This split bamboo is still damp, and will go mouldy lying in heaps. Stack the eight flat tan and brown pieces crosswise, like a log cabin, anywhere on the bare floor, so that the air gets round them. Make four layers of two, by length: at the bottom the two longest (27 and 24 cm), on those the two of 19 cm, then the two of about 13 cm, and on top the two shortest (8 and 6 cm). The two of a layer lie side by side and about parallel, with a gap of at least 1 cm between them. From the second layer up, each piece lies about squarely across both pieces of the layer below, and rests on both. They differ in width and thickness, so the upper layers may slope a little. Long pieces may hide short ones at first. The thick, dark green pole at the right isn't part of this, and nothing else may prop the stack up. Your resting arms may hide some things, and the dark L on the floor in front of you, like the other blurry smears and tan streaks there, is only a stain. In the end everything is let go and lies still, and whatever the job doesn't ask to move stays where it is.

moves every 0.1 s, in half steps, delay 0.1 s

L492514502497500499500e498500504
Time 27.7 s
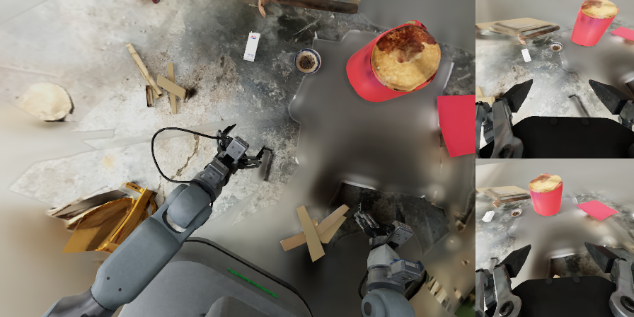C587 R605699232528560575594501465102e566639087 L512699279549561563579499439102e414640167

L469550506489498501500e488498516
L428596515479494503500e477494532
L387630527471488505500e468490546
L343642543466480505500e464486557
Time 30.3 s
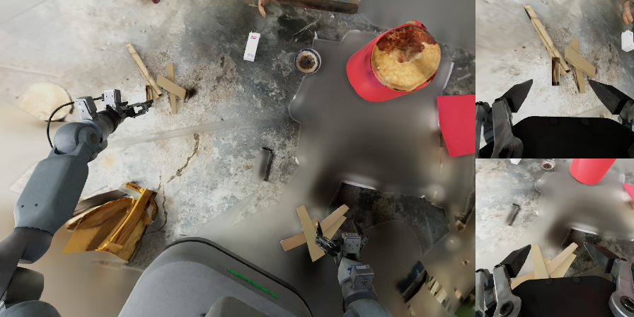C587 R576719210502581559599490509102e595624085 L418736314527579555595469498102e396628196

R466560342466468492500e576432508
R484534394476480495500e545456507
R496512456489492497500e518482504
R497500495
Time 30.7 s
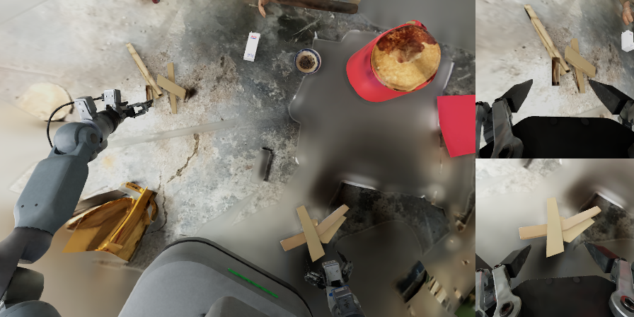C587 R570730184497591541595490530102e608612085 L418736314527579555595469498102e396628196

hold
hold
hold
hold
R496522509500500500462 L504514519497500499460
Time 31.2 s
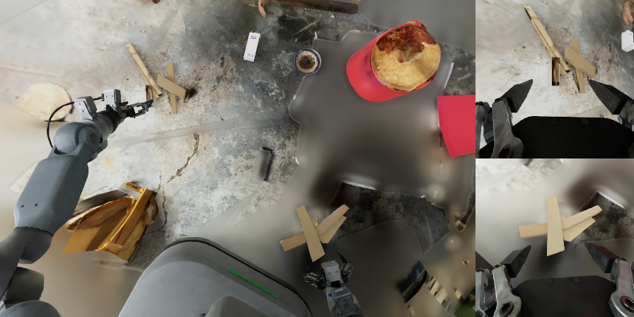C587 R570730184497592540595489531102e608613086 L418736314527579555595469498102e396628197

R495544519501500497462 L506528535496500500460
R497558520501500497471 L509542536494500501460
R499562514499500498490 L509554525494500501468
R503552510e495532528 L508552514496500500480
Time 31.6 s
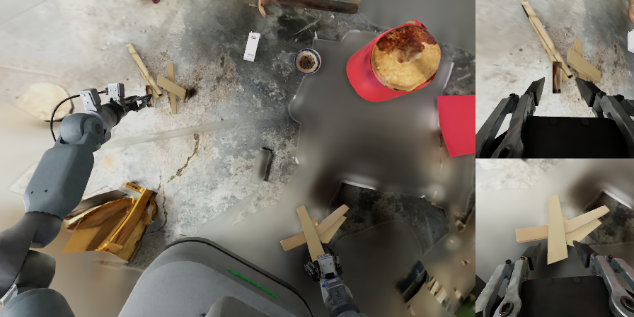C587 R568738187498591541595488531065e605619088 L419742320526580553595470499055e400631204

R502542508e501522527 L508546507497500499490
R504528507 L505530504
R502520503 L505522502
R501510502500500500460 L505512502500500500460
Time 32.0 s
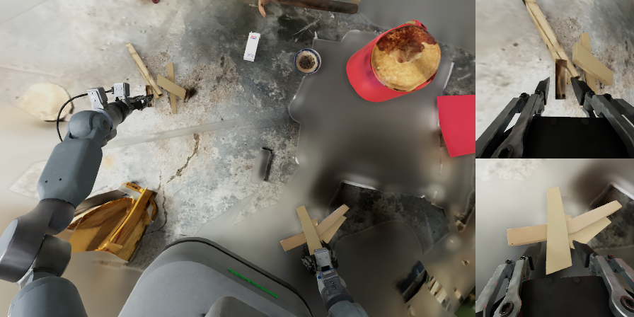C587 R569745189499592540595488530065e604623092 L420749322526581552595470499041e405634210

R500504500500500500460 L506508499500500500460e499496507
R500500500500500500460 L505504497500500500472e496494505
R500500500500500500460 L501504497498500501479
R500500500500500500460 L501502497498500501479
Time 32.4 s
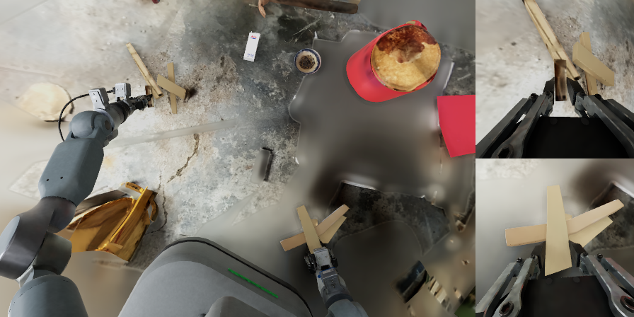C587 R569746189499592540595488530045e604624092 L420749322527581553595469499022e405633211

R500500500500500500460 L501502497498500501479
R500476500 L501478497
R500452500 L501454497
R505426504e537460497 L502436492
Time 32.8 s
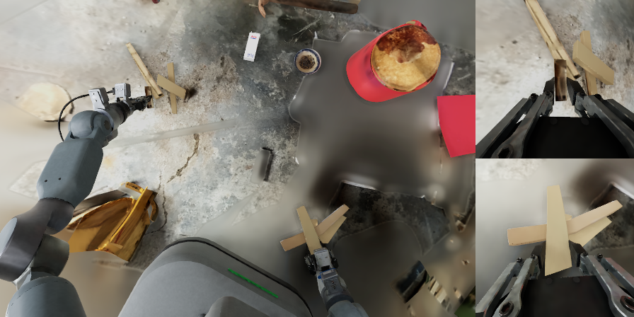C587 R569743188499592540595488530044e605622092 L420748321526582551595470500022e404632209

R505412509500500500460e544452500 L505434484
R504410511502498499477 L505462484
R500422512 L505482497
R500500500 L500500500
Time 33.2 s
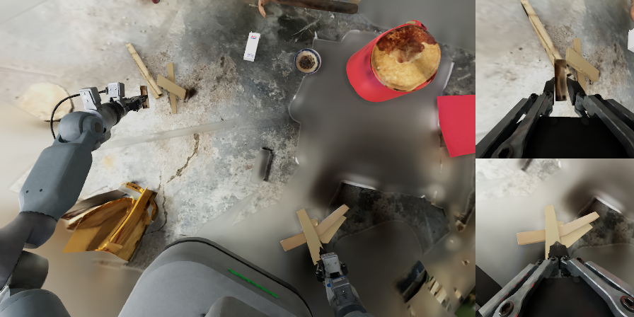C587 R570728189499592540594488530000e611615091 L420739319526582552595470499022e397628204

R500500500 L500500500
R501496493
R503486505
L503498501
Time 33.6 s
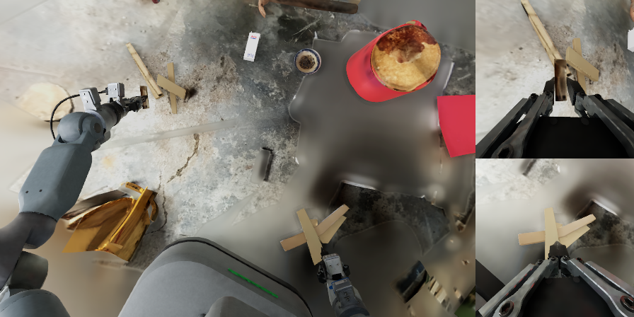C587 R570726190499591540594488531000e612613091 L420739318526582552595470499022e397628204

L503498501
hold
R499506487498500501540
R500512479498498501540
R501516477498498501540
R500510484498498501539
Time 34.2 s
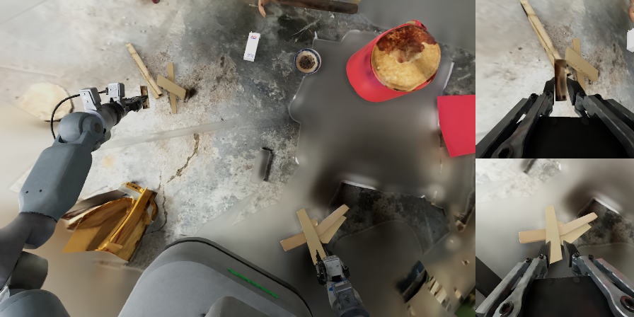C587 R570727188498592540594488531033e613612091 L420739319526581552595470499022e397628203

R499508487498498501526e517490513
R500508488500498500515e520488514
R502508487
R499508487
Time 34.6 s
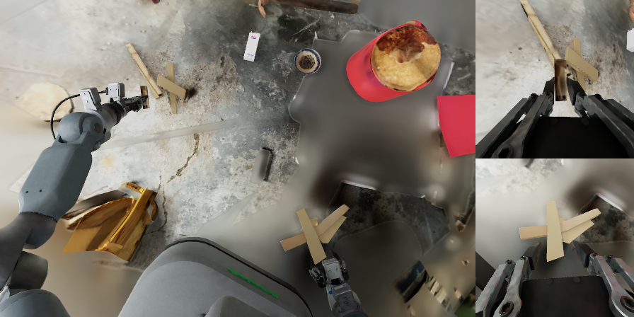C587 R570729185497592539594489532065e615611092 L420739319526581552595470499022e397628203

R500506491
R500506491
R501506493e514492513
R501504493e514492513
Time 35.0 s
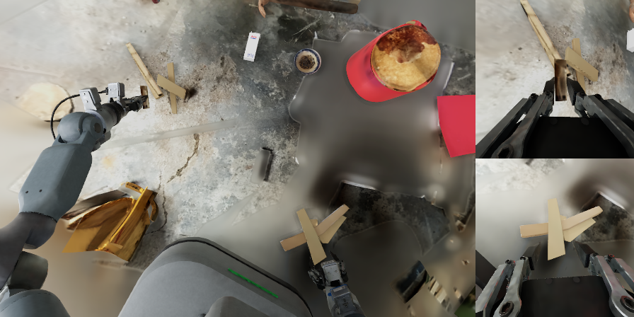C587 R569730183497592539594489532065e615610092 L420739319526581552595470499022e397628203

hold
hold
hold
L499502478494500513490
L495502455489502525490
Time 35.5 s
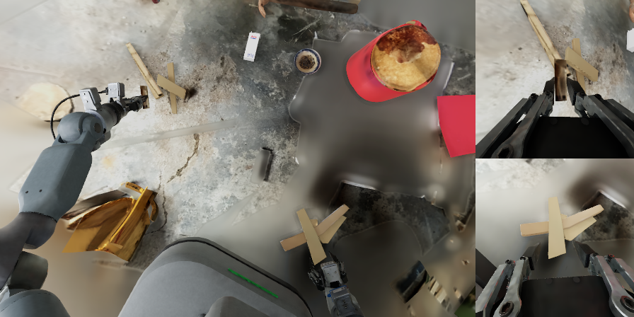C587 R569730183497592539594489532065e617610093 L419739318524582551596472500022e397628203

R501522511 L506506446487504526490
R499546519501498502500 L505514449487504526490
R500558521e490538524 L507532459488502527490e496494514
R503560514502500499500e490536524 L509546467488502527490e507500533
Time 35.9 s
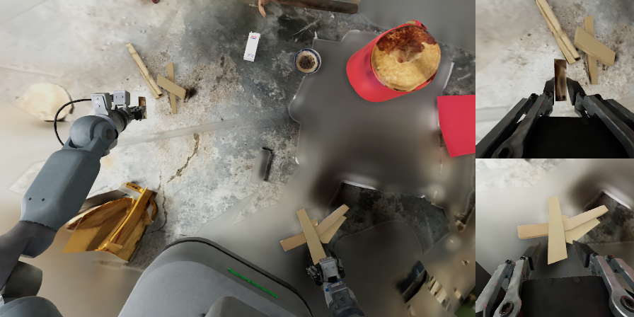C587 R569736185496592540594490533065e615613095 L417741308507590543600491501022e396627200

R501550511 L510544485493504516490
R499542507 L508540498
R501530506 L496532498
R500520504 L499524494e501496518
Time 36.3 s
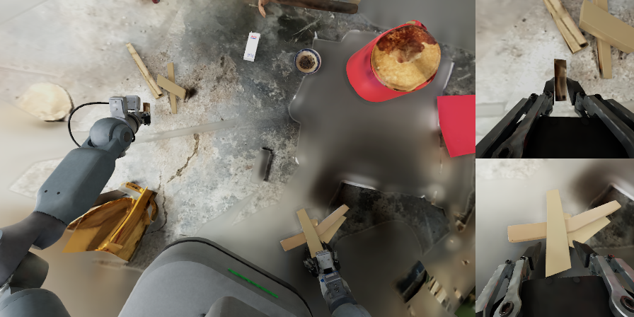C587 R569745188497591541594489533065e613619098 L418749306499592540600501500022e397628205

R500510500500500500460 L501512497500500500515e497492515
R498502501500500500460 L496504500498502501515
R497500499500500500460 L497502499498500501513
R497500499500500500460
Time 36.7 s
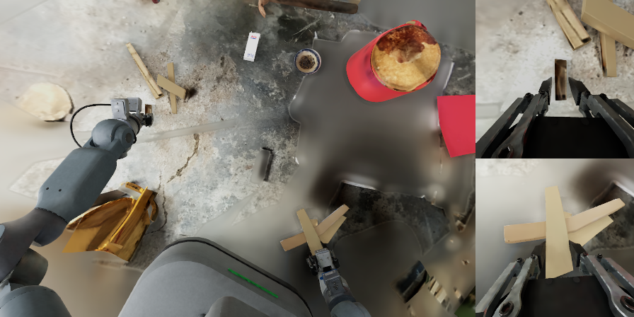C587 R570747188497591541594489533045e613620099 L419751305500592539600500500034e397627206

R497500499500500500460
R497500499500500500460
hold
R498476501 L502478499
R498452501 L500454500
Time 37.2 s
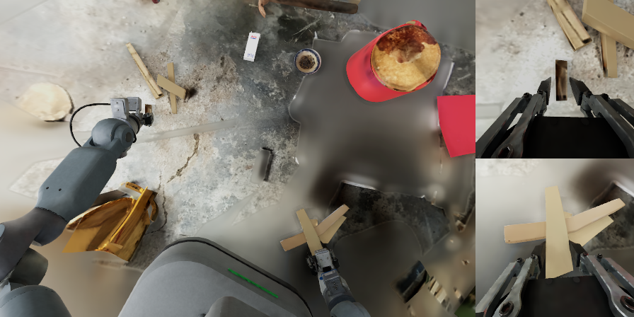C587 R569746188497591541594489533045e613619099 L418751305499592539600501500036e397626207

R505426504e533454497 L497436527502502499509
R507414505e540444498 L498434545502502499509e474458531
R507414508 L496458534503500501506e482462533
R502426508 L500482516
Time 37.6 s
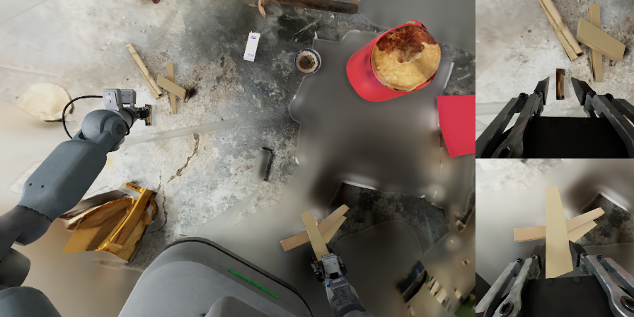C587 R571732188497592540594489533045e618612098 L418740310500592539600500501043e393621208

R505440509 L503504494
R503466505
R502472503 Le492480518
R503472498e518474508 Le491476521
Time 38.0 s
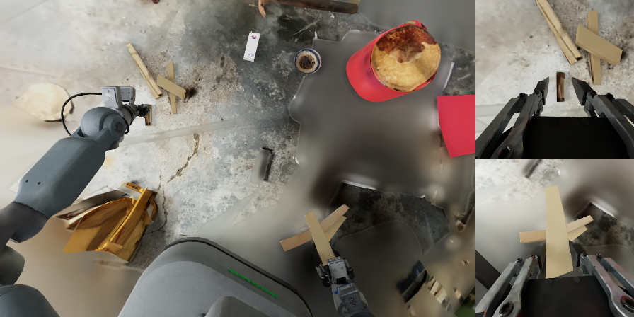C587 R571722189497591541594489533045e622605097 L418739310500592539600500501044e392619210

R505470502e519472510 L497498502
R502476503
R502480503
R503484501
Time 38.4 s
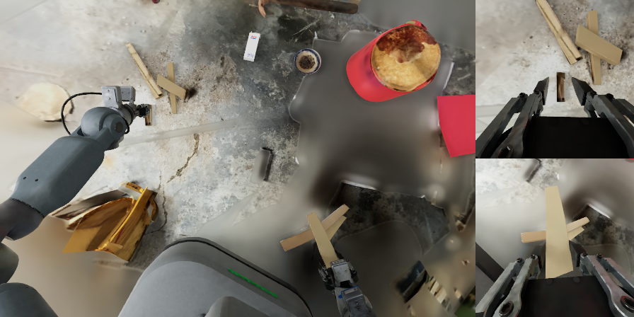C587 R571717189497591541594489533045e624602098 L418739310499592539600501500044e391616213

R504484502 Le493480520
R505484504 Le493478520
R505484504e512482509
R504490502e512486509
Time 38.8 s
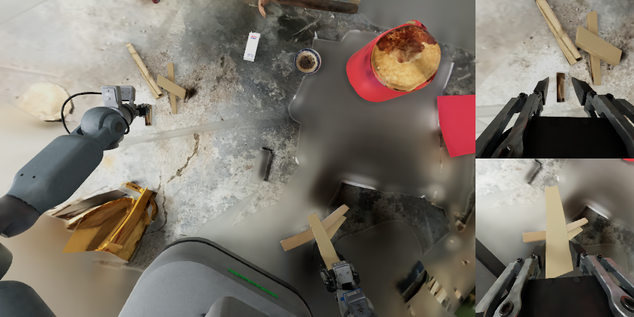C587 R572714189497591541594489533045e625600098 L418739311499592539600501500044e390614215

R501494502
hold
hold
hold
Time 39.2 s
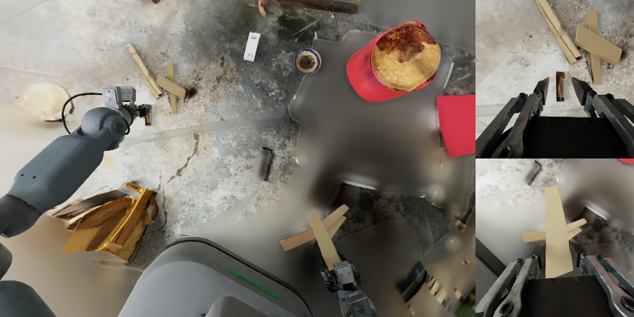C587 R572714189497591541594489533045e626598099 L418740310499592539600501500044e390614215

hold
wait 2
L496498518503494501500e507508505
L491496560511476503500e527532515
L491496602520456503500e553558529
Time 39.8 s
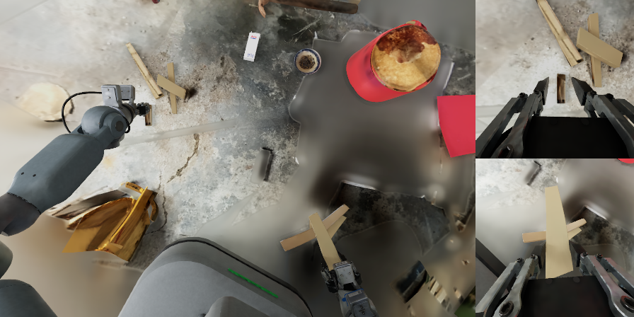C587 R572713189497591541594489533045e626598099 L417739313497591541600502505044e392616216

L501494615520444503500e577570546
L511492604514440501500e590564557
L526488582511448499500e584548558
L523492549506468499500e558528541
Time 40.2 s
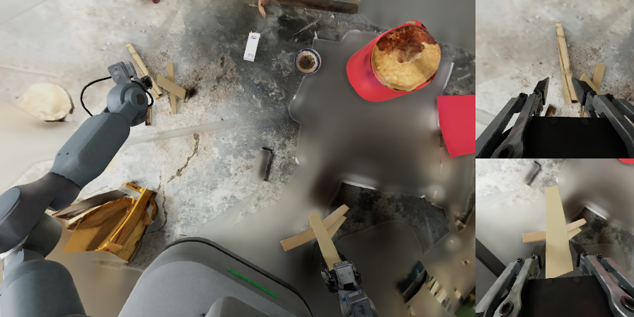C587 R572713189497591541594489533045e626598099 L417737334477586547591501542044e405627224

L511498519502488499500e526510517
L501504502
L498506497
L501504497
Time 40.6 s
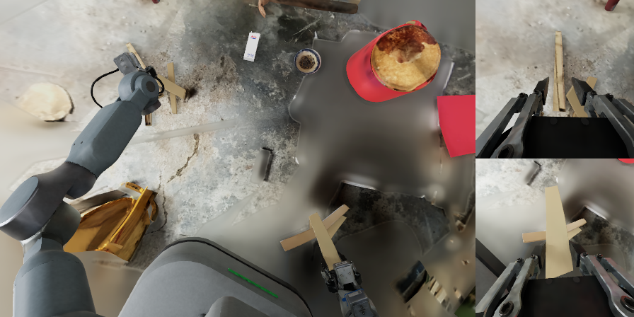C587 R572713189497591541594489533045e626598099 L419736338473585546586500551044e411630228

L502504496
L502504496
L501504497
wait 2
R504508502499504503490e500500500
R514526508502514508490e498508504
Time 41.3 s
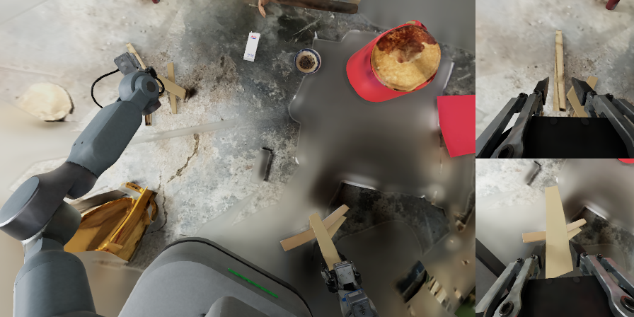C587 R572714189497591541594489532045e626599099 L419736338473585546586500551044e411630228

R532548516506528510490e496518505
R556570517506542510490e491530508
R579582517508552509490e489536509
R601584512508558507490e488536511
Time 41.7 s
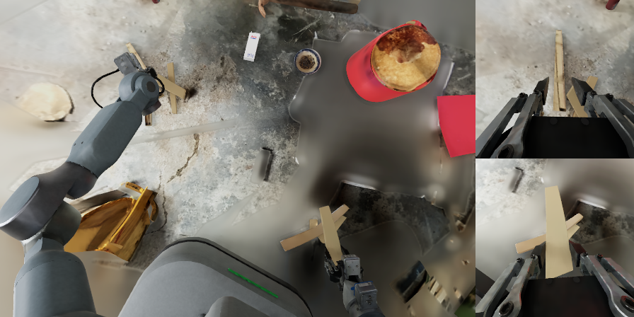C587 R579723193499589546600497508045e625602100 L419736338473585546586500551044e411630228

R613582500508558502490e488534511
R611572492508552498490e488532511
R593556486505542497490e492526509
R562536488502526496490e494516506
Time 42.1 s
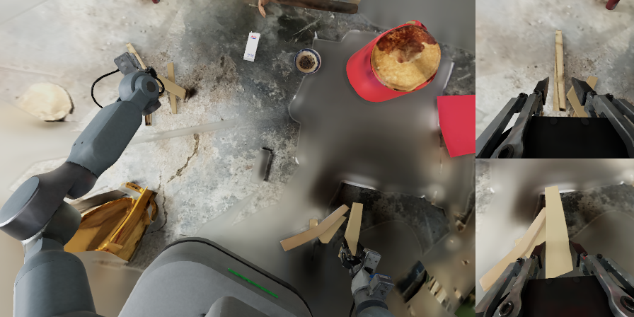C587 R600737194516586549595500469045e623608102 L419736338473585546586500551044e411630228

R527516494501510497490e498508504
R503506498
hold
hold
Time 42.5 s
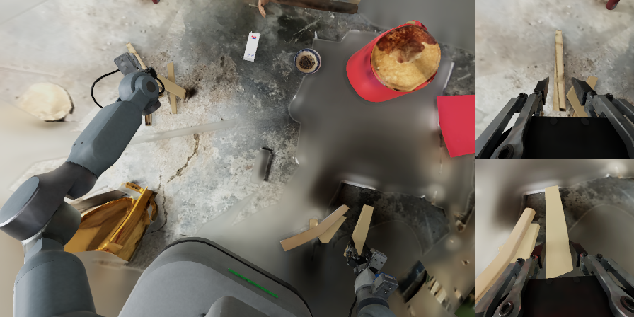C587 R605741192521585548592499462045e622610103 L419737338473585546586500551044e412630229

hold
L494520513
L487540526
R508528502 L482550524
R518556504 L480550521
R519550501 L485534513
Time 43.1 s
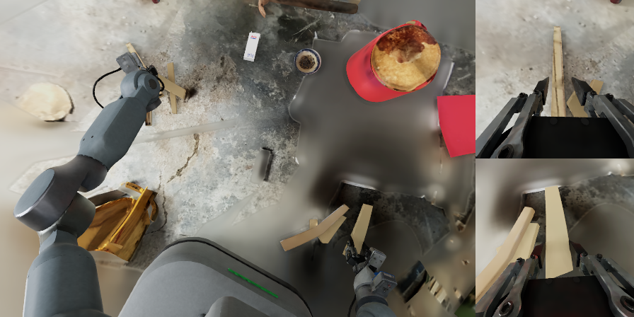C587 R606744193520585548592499462045e622612104 L418744342474585546587499550044e418632232

R514538497 L487526510
R504534500 L488526511
R499528498 L492524507
R502518499 L491516505
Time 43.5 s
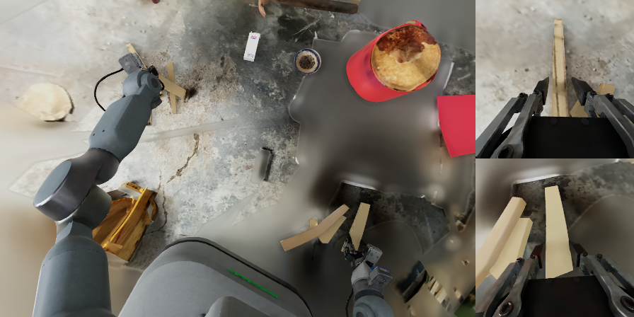C587 R607752193521585548592499461045e619617106 L416751344474585546586499550044e425634236

R503508501500500500515 L494506506500498500460
R500502500500500500515 L498500504500498500460
R500500500500500500513 L499498503500500500468
L499498503500500500474
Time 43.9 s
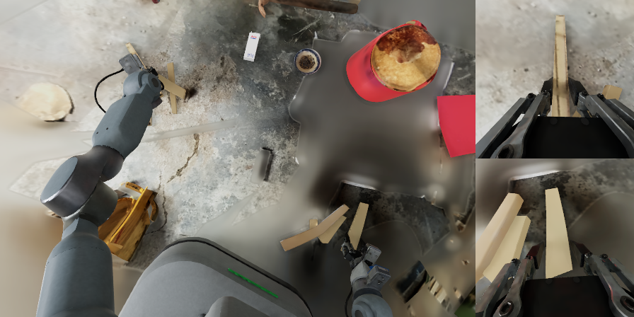C587 R608754193521585548592499461056e619618106 L415753344474585545586500551027e427634238

L499498503500500500474
L499498503500500500474
hold
R498476501 L501474502
R500452500 L501450502
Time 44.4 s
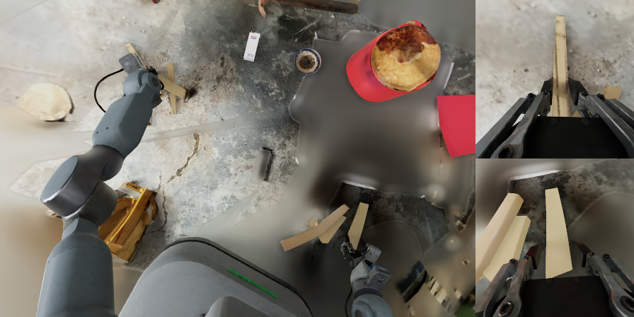C587 R608753193521585548592499461058e619617106 L416752344474586545586500551027e426633237

R489436501499498503509 L510424501
R477432504499498503509 L525414495
R476446507501500502506 L526444497
R480464505 L515478503
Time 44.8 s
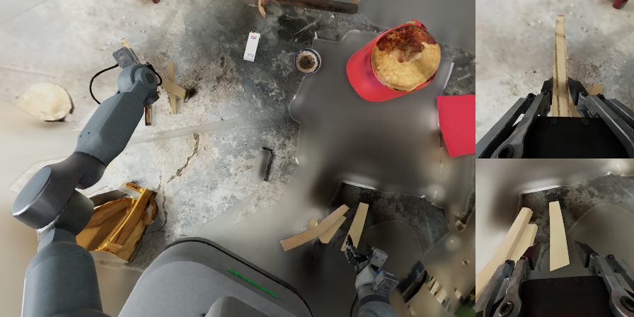C587 R606741194521585548592499462066e622611104 L417739343473585544586500552027e417631233

R488478500
R493482499
R495484498
R495486498
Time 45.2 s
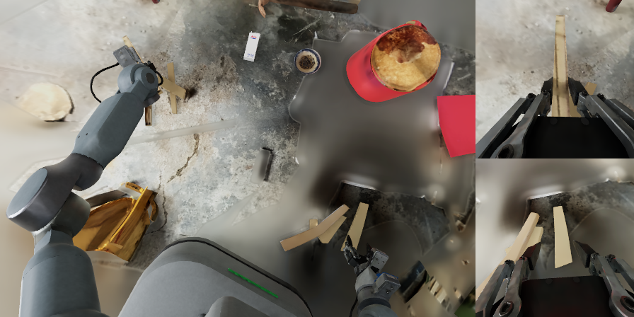C587 R604736194520585548592500461066e623608103 L418738343474585545586499551027e415630232

R495486498
R495486498
R497492499
hold
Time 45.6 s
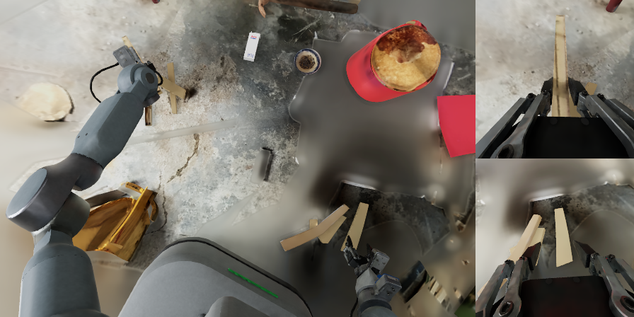C587 R603734194520585548592500461066e624607103 L418738343474585545586500551027e415630232

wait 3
R500500500e499502503
R496504509499508503500e499510510
R491506521501518506500e497522520
R483508535500524509500e497532531
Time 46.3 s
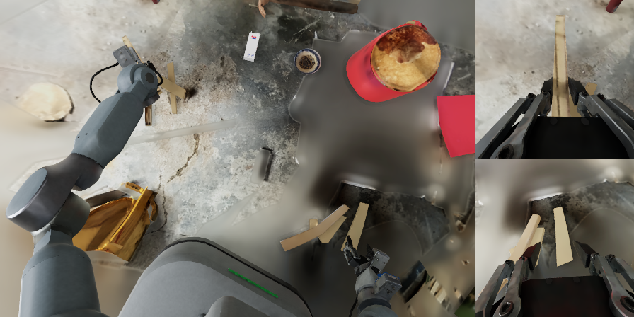C587 R602734195521586546590501457066e624608104 L418738343474585545586500551027e415630232

R478512538497530511500e497538543
R470512545498534513500e498542557
R462512542494534515500e499540567
R453512536488534516500e499538576
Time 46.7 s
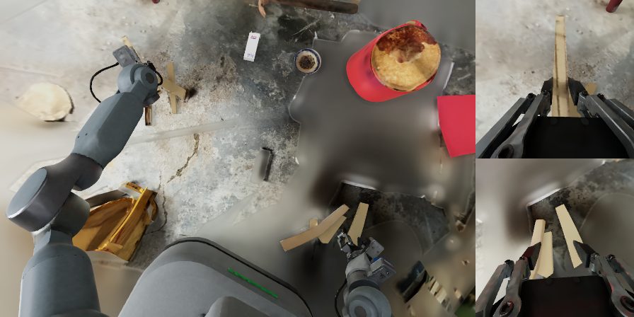C587 R597737201523589538578507437066e623616113 L418738343474585545586500551027e415630232

R445508533486532515500e498536586
R437504527482528513500e498530593
R435498516477524513500e498522598
R436492509475520512500e498512598
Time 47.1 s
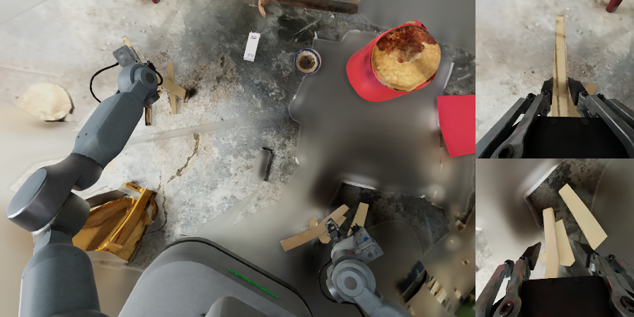C587 R585739204520596520560505420066e623622130 L418738343474585545586500551027e415630232

R443484500474518508500e497504596
R449480495475514505500e496500590
R457476490476510502500e496494578
R469476490479506500500e495492565
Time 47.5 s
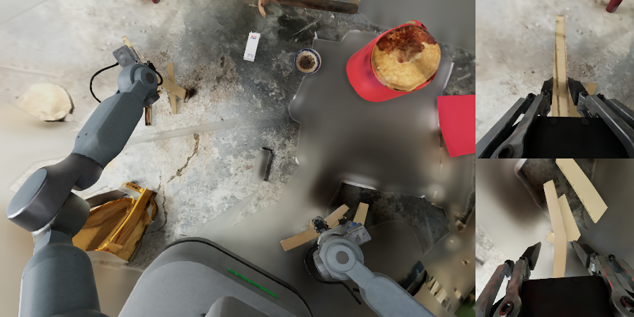C587 R572736202515599498549491413066e622624147 L418738343474585545586500551027e415630232

R480482493486504499500e497492548
R491490496493502499500e498494529
R497496499e500496512
hold
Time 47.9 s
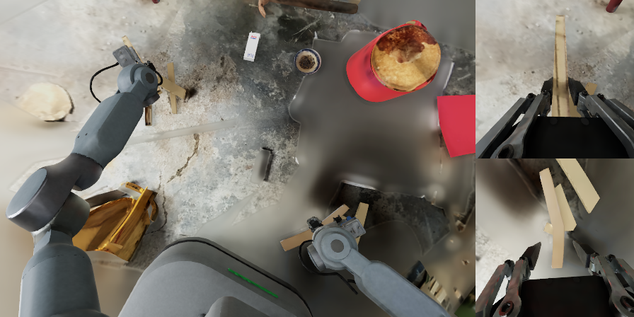C587 R568733200514598489547484413066e622622156 L418738343474585545586500551027e415630232

hold
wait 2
L517498506501506502490e503500501
L563494522505522502490e508500507
L633490540510546501490e514500513
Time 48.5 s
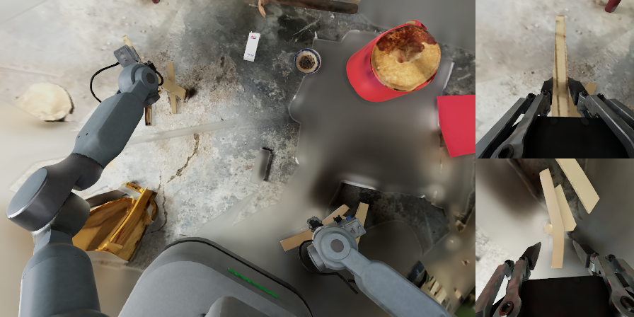C587 R568733200514598489547484413066e622622156 L420737344474585547588500548027e416630233

L705486542514568501490e521500520
L767486521514586501490e528500525
L811488480512600500490e533498530
L833494426509610500490e535496533
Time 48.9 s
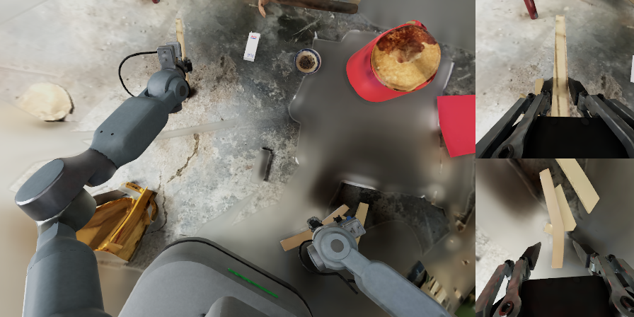C587 R568733200514598489547484413066e622622156 L461734350501579561600500499027e419630237

L704498438503568498490e521498520
L691506399500570500490e521496520
L718510345501596506490e526490529
L673508367498568501490e523496521
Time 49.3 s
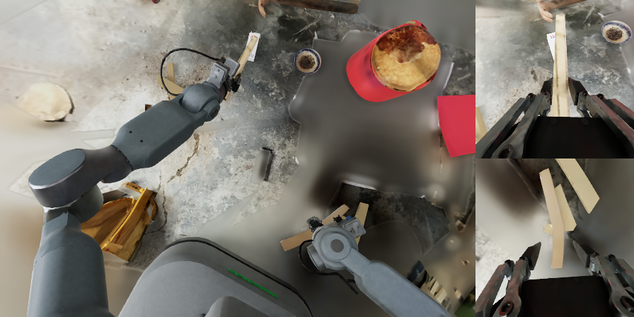C587 R568733200514598489547484413066e622622156 L508734333536577552581502441027e424629242

L639512348495564503490e522494519
L624520308497584511490e524488526
L625524262493594511490e530488529
L574524290493578511490e525490525
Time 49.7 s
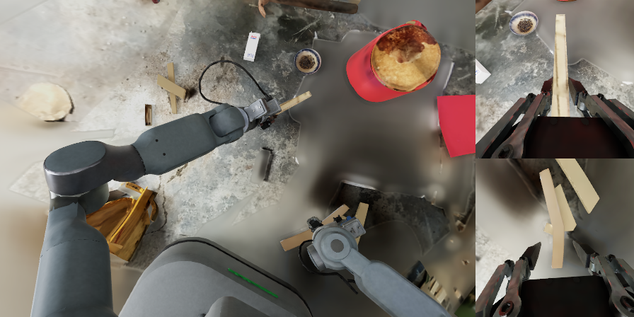C587 R568733200514598489547484413066e622622156 L538738298554581524537502407027e429627246

L529520348494556510490e520490519
L512512408497532506490e513494511
L508504461498514501490e507498505
L507500489
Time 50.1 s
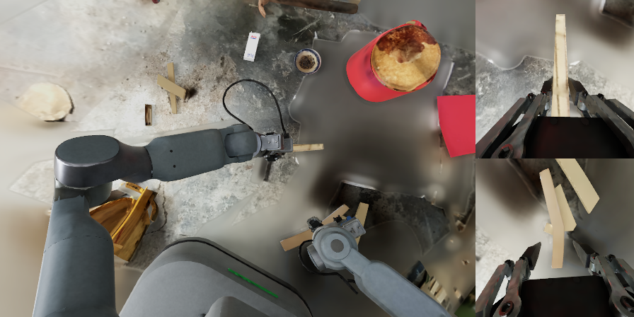C587 R568733200514598489547484413066e622622156 L544741271553585502504500400027e432626249

L504498500
hold
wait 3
R505530497499500498500 L506516494
R508558493500500496500 L511530491499500503490
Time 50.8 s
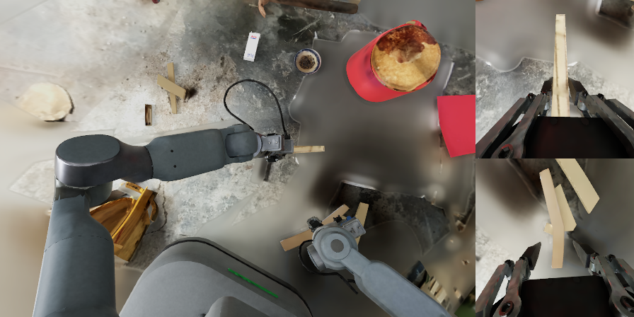C587 R568734201514598489547484413066e621623156 L545741270554584502503500400027e433626250

R511576487 L509538488
R506554487e486510512 L503526494
R509538492e493504516 L497528499
R509532500 L498536501
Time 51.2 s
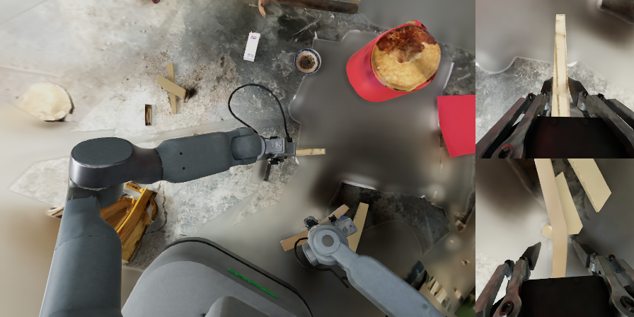C587 R569745199516598489546483413066e618626158 L547747269553585501503500400027e437629249

R508528498 L497532499
R503520494 L493522499
R501510497499500498460 L496510500500500500515
R499506498499500498460 L499504498500500500515
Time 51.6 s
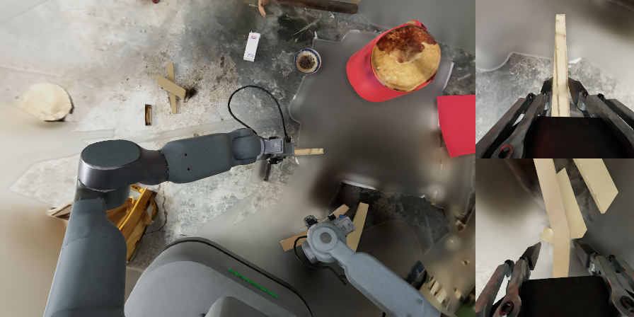C587 R570749199516598489546483413062e617627159 L546751269553585501503500400028e439630248

R500502500500500500460 L498502497500500500513
R502504499500500500460 L498502497
R502504499500500500460
R502502499500500500460
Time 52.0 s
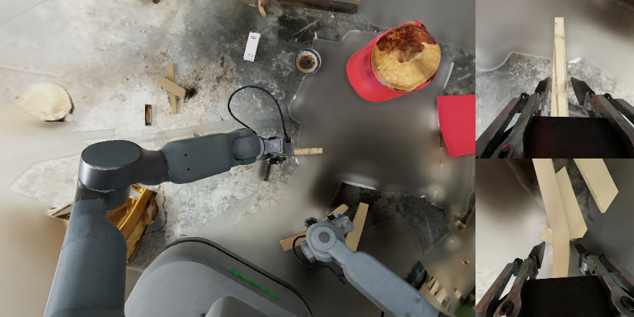C587 R570749199517598489546482413049e617627159 L546752269553585501503500400041e439631248

hold
R502478499 L500476500
R502454499 L500452500
R494432515 L487436514500500500511
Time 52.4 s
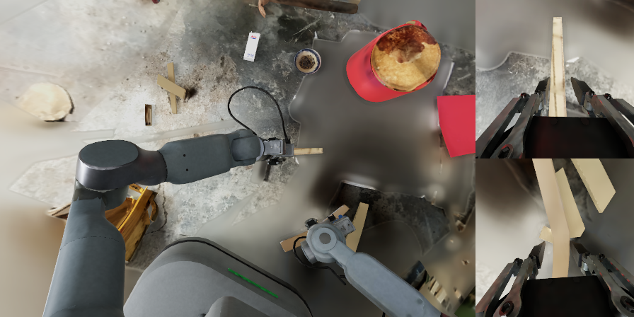C587 R570747198517598488546482413049e618626159 L546750268552585501503500400041e437629248

R486424528e521462529 L472434523502500499511
R489450525e515472526 L478460517500500500508
R498480513 L495484503
L507494496
